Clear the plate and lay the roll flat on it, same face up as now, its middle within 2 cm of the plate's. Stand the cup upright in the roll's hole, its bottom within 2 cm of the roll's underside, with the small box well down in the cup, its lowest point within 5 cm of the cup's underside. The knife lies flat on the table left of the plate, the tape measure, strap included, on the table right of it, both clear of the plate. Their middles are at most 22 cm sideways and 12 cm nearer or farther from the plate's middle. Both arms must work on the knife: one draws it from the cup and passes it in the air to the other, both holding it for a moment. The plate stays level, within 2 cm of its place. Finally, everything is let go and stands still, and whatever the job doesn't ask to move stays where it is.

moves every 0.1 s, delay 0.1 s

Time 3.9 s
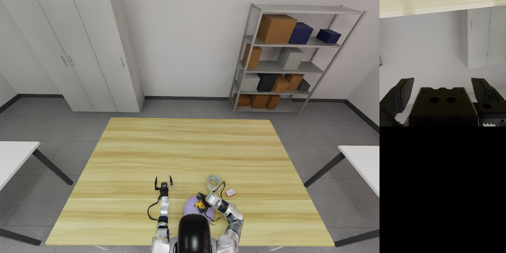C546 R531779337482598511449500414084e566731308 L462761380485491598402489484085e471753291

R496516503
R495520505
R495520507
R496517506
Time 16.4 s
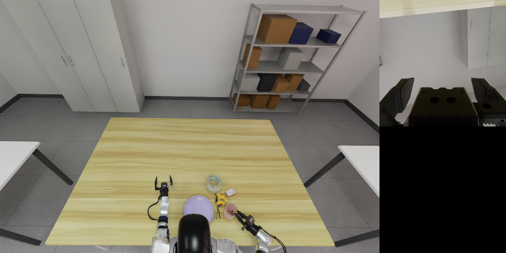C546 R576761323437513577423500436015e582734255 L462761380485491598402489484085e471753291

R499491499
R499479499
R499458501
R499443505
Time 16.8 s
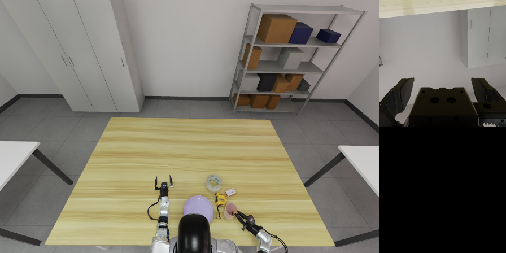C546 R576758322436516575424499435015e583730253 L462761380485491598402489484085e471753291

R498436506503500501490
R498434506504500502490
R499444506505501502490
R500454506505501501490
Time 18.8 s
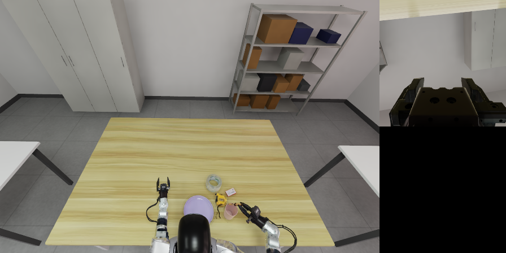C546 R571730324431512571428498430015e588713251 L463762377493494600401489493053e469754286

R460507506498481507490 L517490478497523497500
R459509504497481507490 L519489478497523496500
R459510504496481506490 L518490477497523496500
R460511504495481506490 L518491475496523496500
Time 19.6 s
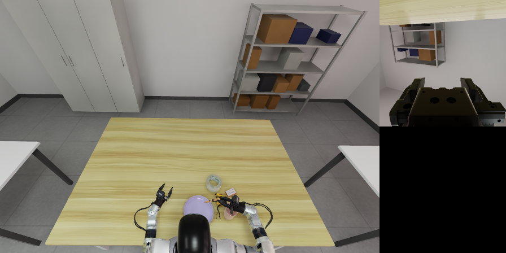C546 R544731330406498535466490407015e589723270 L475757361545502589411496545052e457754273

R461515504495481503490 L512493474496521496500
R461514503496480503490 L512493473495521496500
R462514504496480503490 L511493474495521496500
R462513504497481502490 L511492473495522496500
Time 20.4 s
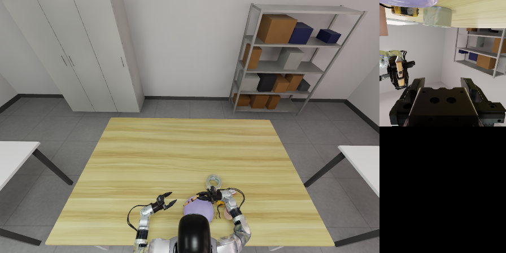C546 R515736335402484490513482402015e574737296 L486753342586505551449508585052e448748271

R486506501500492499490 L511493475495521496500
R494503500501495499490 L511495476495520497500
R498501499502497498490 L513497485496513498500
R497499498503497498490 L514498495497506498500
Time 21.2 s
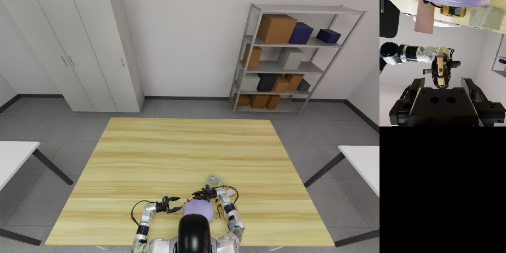C546 R511738336403483482521482404015e568737301 L497751332598503521479516596052e446747276

Re503493503 L506500504
L506500504
L506500503
R501499501 L505500503
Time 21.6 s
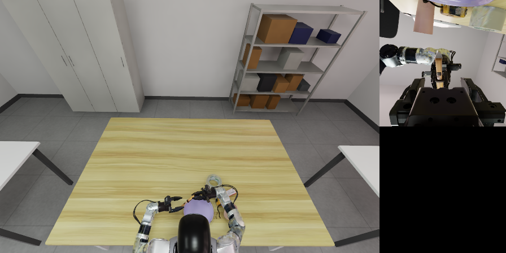C546 R510738335403484480523483404015e569736302 L500751332598503521479516596052e447748277

R501499501 L502500503
R501500501 L500500502
L498500502
L498499502
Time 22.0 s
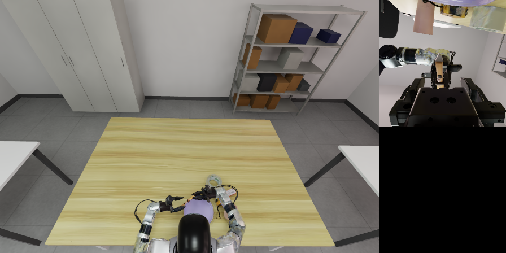C546 R510738335403483481522482404015e569736302 L501751333598503521479516596052e448748277

L498499502
L498499502
L498499502
L498499501
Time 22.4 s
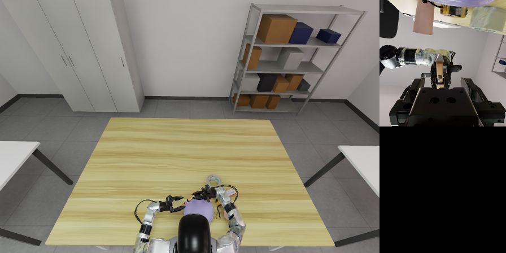C546 R510738335403483481522482404015e569736302 L501751333598504521478516596052e448748277

L498499501
hold
hold
hold
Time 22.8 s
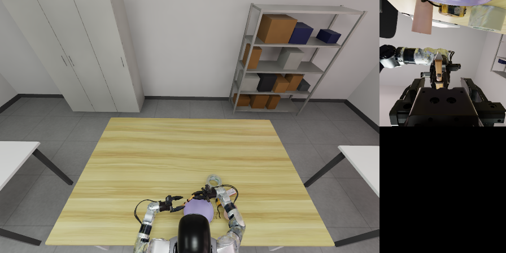C546 R510738335403484481522482404015e569736302 L500751333597503522478516596052e448748277

L504500500
L507500499500501501500
L509499499
L510500499500502503500
L510500499500501503500
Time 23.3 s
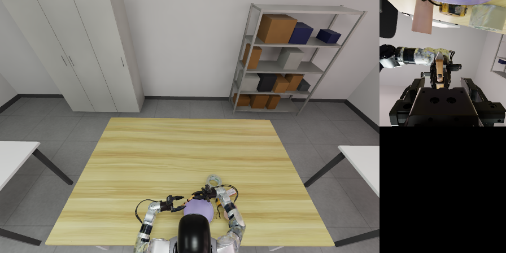C546 R510738335403484481522482404015e569736302 L502750333597504522478516596052e448748277

L510500498500501503500
L507500499500501502460
L504501499500501502460
L502501499500501501463
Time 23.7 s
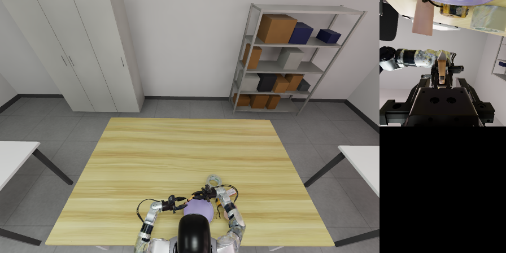C546 R510738335403484481522482404015e569736302 L504750333597506521478516596028e448748278

L502501499501501501482
L501501500500501501493
L501501500500501501493
L501501500500500501493
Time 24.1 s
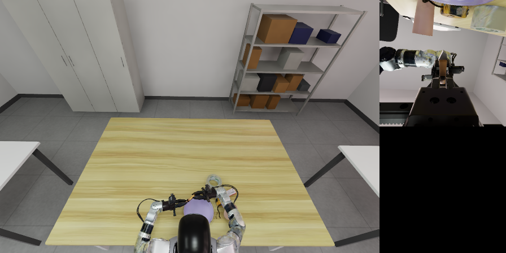C546 R511738336403484481522482404015e569736302 L505750333598506521478516596008e448748278

hold
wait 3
R499500500500499500526
R499500499500499500526
R500500500500500500519
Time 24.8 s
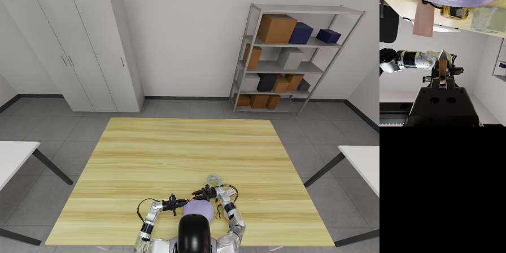C546 R510738335403483480522483404036e569736302 L505751333597508521478516596008e448748278

hold
hold
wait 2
R512503502
R523504505
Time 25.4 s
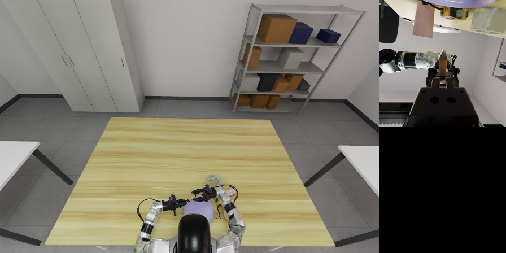C546 R511738335403483480522482404039e569735302 L505750333597508521478516596008e448748278

R531508511499504497500 L495505502499497503493
R531510515499507495500 L491510504497495506493
R523513518498512492500 L486517507495491512493
R515516520497515489500 L483522510494488516493
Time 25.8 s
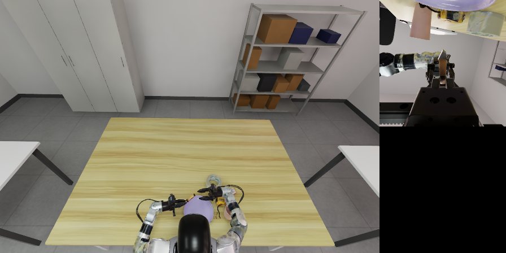C546 R522742340401490488514480403039e572733302 L502753334596514526472517595008e447747277

R511518522497518488500 L480525510493486518493
R511518522497518487500 L479526510493486518493
R510520521497517486500 L479526510493486518493
R510520521497518485500 L479526510493486518493
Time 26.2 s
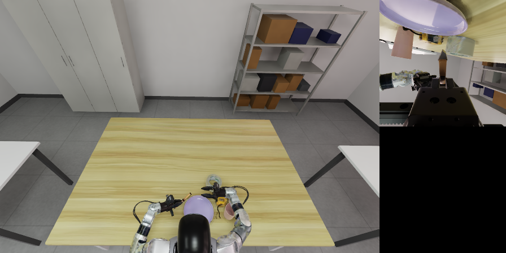C546 R525747347400503507492477403039e575731300 L496760337587533537456516588008e444745276

R510520521497518485500 L478527510493486518493
R510520521496518486500 L477527510492486519493
R510520521496518486513 L477527509492486519493
R512520521497518486513 L477527509492486519493
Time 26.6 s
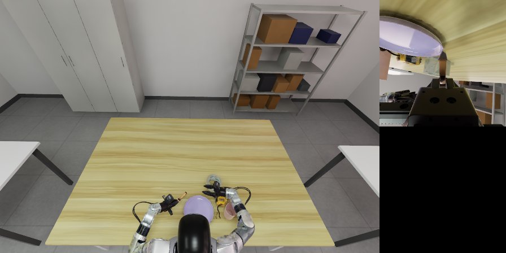C546 R529755355408523531463476410045e578729299 L488770341568555548436512576008e444744277

R512520521497518485506 L477528508492486519493
R513520521497518485500 L477527509492486518493
R513519522497518485500 L481530506494488515493
R513518522497519485500 L483534504495491512493
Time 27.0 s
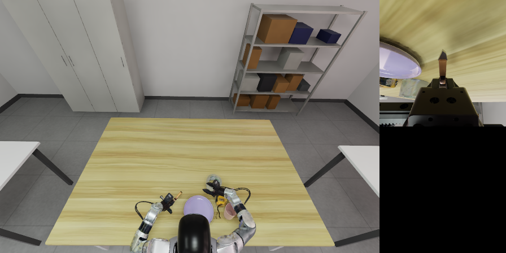C546 R532761362420538547444480420051e578728298 L482777344550569552425505566008e445745280

R513518522497519485500 L489534502497495508493
R511517519497517487500 L493530502498498505493
R509511514498511491500 L497520501
R509509512499510492500 L497514500
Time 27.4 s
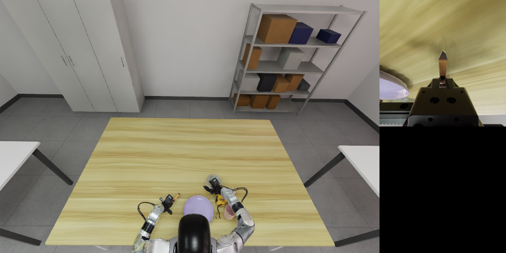C546 R536768369440552560425488435051e577728300 L479788345541575552421502561008e447747280

R509509512499510492500 L498510500
R508508511499509492500 L499510500
R508507510499507493500 L499508500
R507505509500506495500 L498507500
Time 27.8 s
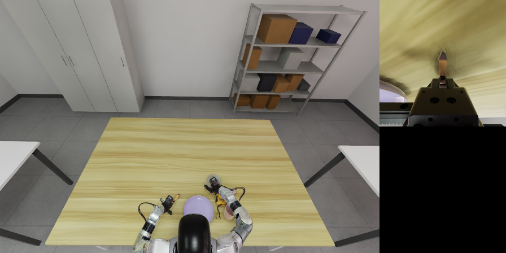C546 R538770372449558564419493442051e575728302 L479790345541575552421501561008e448747280

R506505508500506495500 L498505499
R506504508500506495500 L498505499
R506504508500506495500 L498505498
R506503507500505496500 L498505498
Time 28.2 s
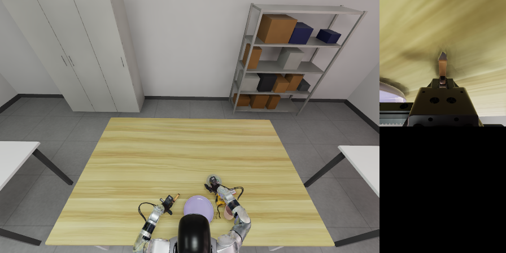C546 R539773374457561567415497448051e574728303 L479791345541574553421501561008e448747280

R504501505500503497500 L498505498499500501525
R503499504 L498505497499500501525
R502499503 L499503498499500501517
R502499503 L499502498
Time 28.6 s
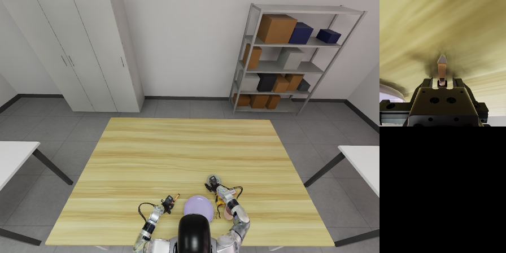C546 R540774375460562567413499450051e573729304 L479791345541574553421500561030e448747280

R501498502 L499502498
R501499502 L500502498
hold
hold
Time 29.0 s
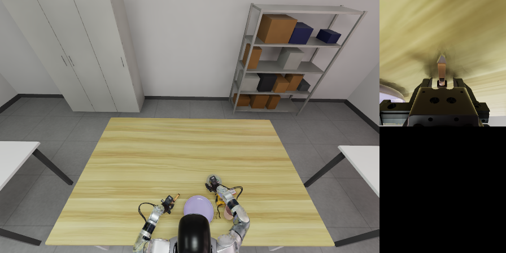C546 R540773375461562568413500451051e572729304 L479791345541574553421500561030e448747280

hold
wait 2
R499507502 L498488497
R497514503 L497474495
R498517503 L496461495504500497500
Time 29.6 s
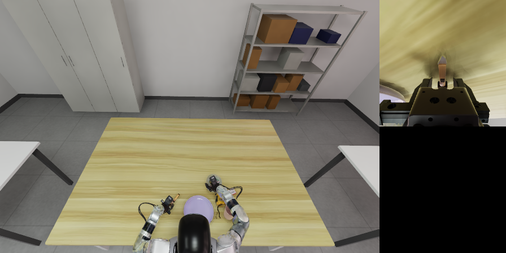C546 R540774376461562568413500451051e571729305 L478790344539576551421500561031e447747279

R501517503 L497454497509501493500
R502516502 L497453498511502492500
R501514501 L498450500514502490500
R501511501 L498449500516503489500
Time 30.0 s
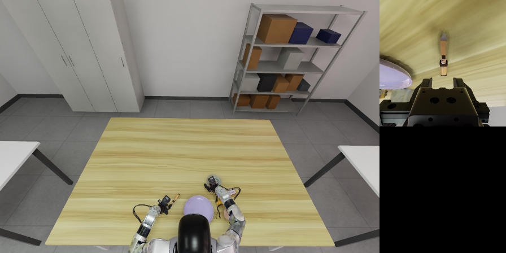C546 R539780377461562569413500451051e568732306 L476778341544571555421501562031e443744275

R501509500 L498455501515503490500
R501505499499500500460 L498459502514503492500
R501502499500500500460 L498464501513502492500
R500502499500499500464 L499474502510501495500
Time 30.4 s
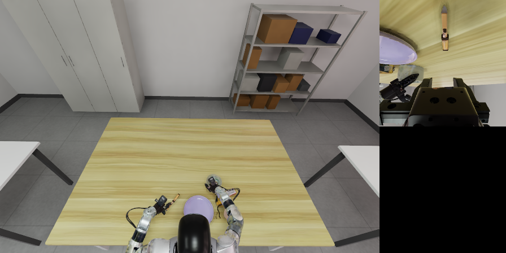C546 R539782378462562569413500451027e566732306 L475764340554556563424501564031e441742269

R500495498499499500474 L499483503507501497500
R500489498499500500474 L500490503504501499500
R498486498499500500474 L500493503
R496486501 L499494502
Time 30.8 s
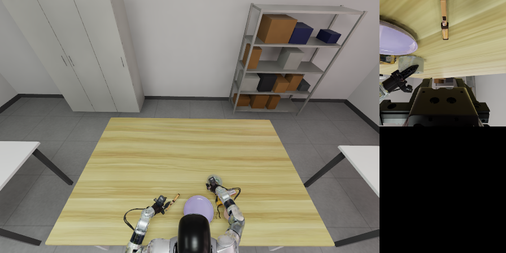C546 R540781377462563567413501451027e568732306 L475761340555553565424500565031e441742268

R497487502 L499494502
R498487502 L499495502
R499486502 L500497501
R499486502
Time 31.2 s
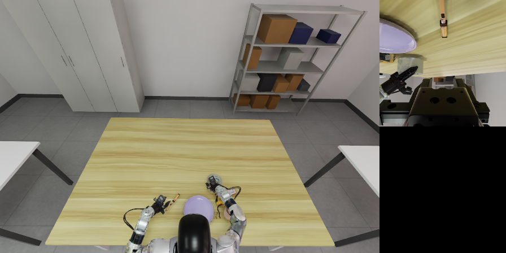C546 R540777377462564567413501451027e569730306 L475760340556551565424499565031e441742268

R499487502
R499489502
R498491502
R499493503
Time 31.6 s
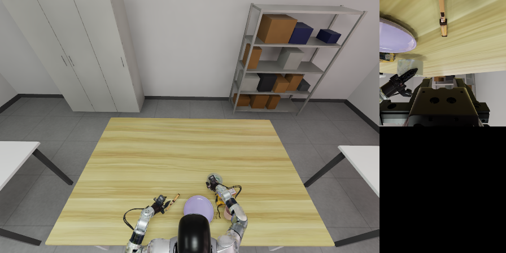C546 R540775377462564567413500450027e570729306 L475760340556551565424499565031e441742268

R499494503
R500495503
R500495502
R500495503
R499496502
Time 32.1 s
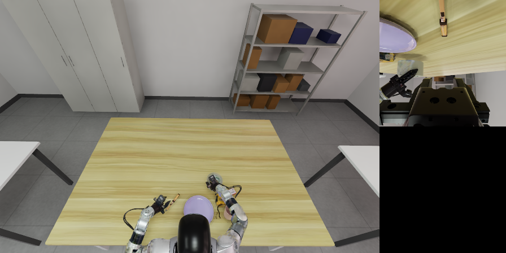C546 R539774377462563568413500451027e570729306 L475760340556551565424499565031e441742268

R499497501
hold
hold
hold
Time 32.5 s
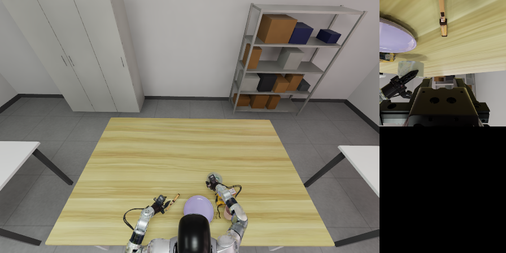C546 R539773377462563568413500451027e571728306 L475760340556551565424499565031e441742268

hold
R495492492500501500490
R490484484500503500490
R482481474500504500490
R476483469499504501490
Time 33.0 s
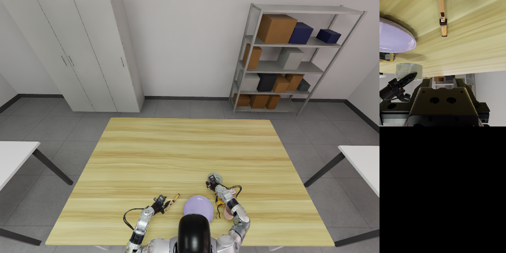C546 R537769373465562570411501455027e574728303 L475760340556551565424499565031e441742268

R474488467499504501490
R475492466500505501490
R475495465500505501490
R475497465500504501490
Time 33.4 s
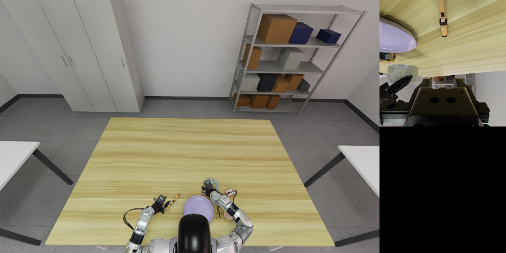C546 R529766362470562572408501461027e576731299 L475760340556551565424499565031e441742268

R474498465500504501490
R475499465500505500490
R475500464500505500490
R476501463500504500490
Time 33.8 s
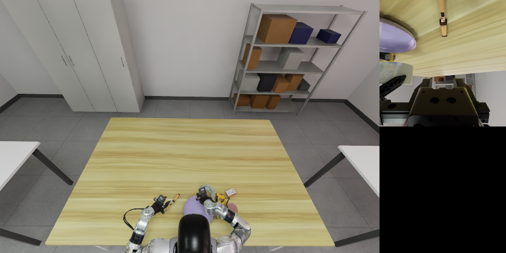C546 R522765352474562574406501466027e573736297 L475760340556551565424499565031e441742268

R478507464500505500490
R478513465500505500490
R487511477
R491514483501502499490
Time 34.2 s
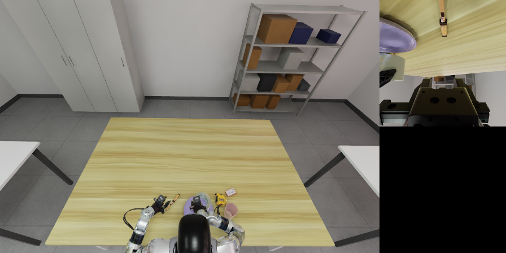C546 R514767340478562575404499472027e568744294 L475760340556551565424499565031e441742268

R492518485
R490521484500501499490
R493519490e491512484
R496518494e494510486
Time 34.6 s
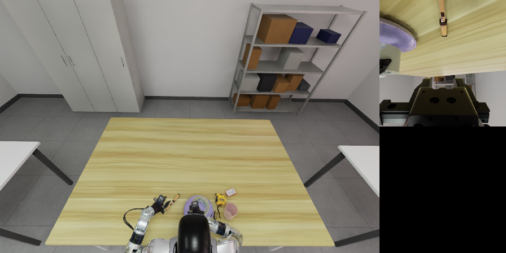C546 R512773336481562576403501475027e565747290 L475760340556551565424499565031e441742268

R497515496
R497512497
R496511495
R496511494
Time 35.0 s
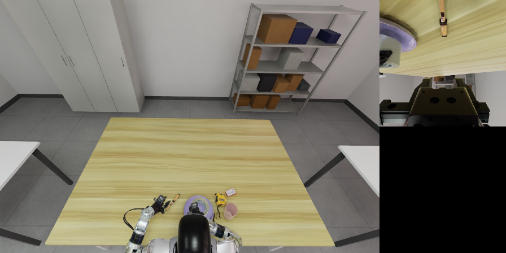C546 R512777336482562577403502476027e564749287 L475760340556551565424499565031e441742268

R496511494
R495511494
R495509494
R495506493
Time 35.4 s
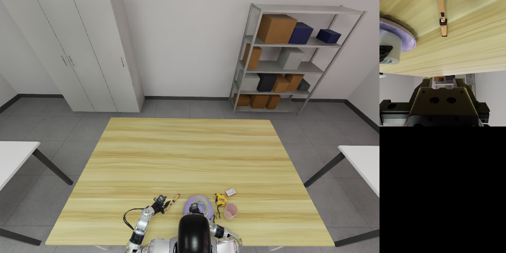C546 R512780336482562577403502476027e564750287 L475760340556551565424499565031e441742268

R495504493
R495504493
R495503493
R495503493499499501522
